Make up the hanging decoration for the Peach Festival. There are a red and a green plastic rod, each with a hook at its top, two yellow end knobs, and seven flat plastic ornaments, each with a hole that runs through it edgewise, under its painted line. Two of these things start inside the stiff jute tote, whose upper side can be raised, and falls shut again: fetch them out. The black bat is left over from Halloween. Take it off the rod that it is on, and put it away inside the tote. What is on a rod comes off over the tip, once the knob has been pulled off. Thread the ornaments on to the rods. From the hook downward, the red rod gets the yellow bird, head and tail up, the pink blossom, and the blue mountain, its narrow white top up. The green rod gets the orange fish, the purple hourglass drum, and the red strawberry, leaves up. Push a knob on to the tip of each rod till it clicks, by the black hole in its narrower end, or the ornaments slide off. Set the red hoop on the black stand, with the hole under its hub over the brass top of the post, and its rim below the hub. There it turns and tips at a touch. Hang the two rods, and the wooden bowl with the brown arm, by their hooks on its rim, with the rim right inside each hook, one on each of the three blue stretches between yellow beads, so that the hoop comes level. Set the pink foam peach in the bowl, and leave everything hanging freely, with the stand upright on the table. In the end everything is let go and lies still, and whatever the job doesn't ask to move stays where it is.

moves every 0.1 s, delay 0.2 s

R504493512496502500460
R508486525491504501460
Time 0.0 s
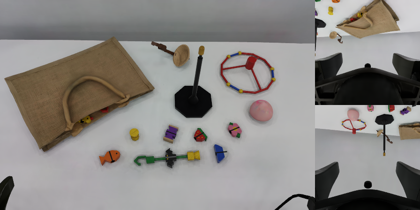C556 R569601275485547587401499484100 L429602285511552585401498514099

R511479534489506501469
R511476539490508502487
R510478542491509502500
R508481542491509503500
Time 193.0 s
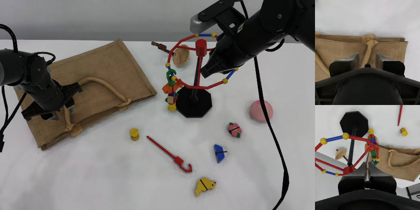C556 R529610346469590532422495437002 L437649343500599515416508447031

R514505542502514500500 L507490489494484491500
R510508543502514501500 L508490489494484491500
R508510544503513502500 L509490488494483491500
R506510540503511502500 L508490489494484492500
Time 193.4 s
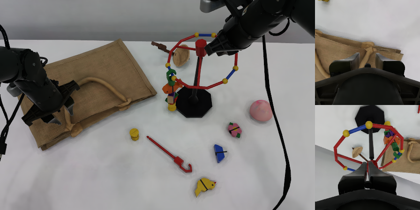C556 R536610360476589538412497452002 L439647339506599508428510432031

R501517533503508502500 L509490488493483490500
R497523527503505501500 L510490486492481489500
R494527522502502501500 L513489484491479488500
R492529520 L514489483491478488500
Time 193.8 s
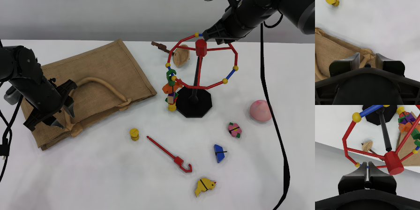C556 R538614372479588542408497462002 L441645336514599503441510420031

R496521513 L514491481490478487500
R500513507 L514492480490478487500
R502506501 L514492480489478487500
R504505497 L514491481489478487500
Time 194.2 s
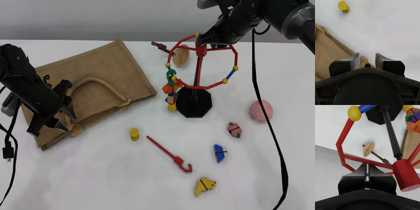C556 R537622377480588543407497463002 L445643332525597499463508407031

R505503494 L515491481489478487500
R505502492 L515490482490478487500
R505501490 L515490482490478487500
R505501488 L516490482490478486500
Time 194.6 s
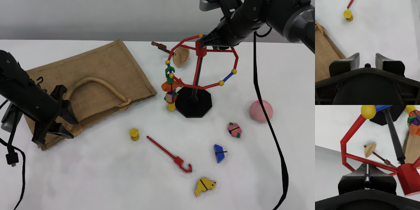C556 R539624376480588544407497464002 L448642327537593496487501401031

R504502487 L516491482490478486500
R504502486 L516491483490478486500
R502502485 L516491484490479487500
R500502484 L516490485490479487500
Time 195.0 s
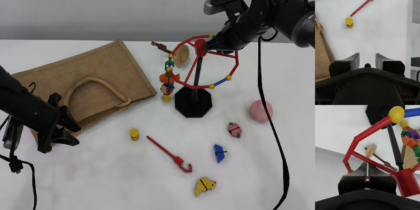C556 R540623373480588544407497464002 L451641322548588497508492401031

R498501484 L515490485490478487500
R496502484 L515491486490478487500
R495502484 L515491487490478487500
R493502484 L515492488491477487500
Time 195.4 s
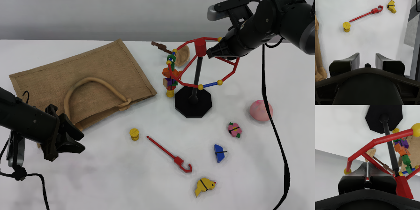C556 R542623368481588544407497464002 L455639316559581500531477408031

R491501484 L514492489491477487500
R490501484 L514492489491477487500
R489501485 L513492489491477488500
R489502486 L513493489490477488500
